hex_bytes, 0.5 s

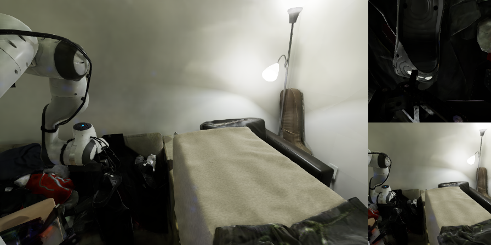R -505 562 806, -19 92 34, -98 -16 -13, 87. Camera 455, -1 34 94, 100 3 0

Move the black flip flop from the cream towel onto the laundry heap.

802804800800800800000
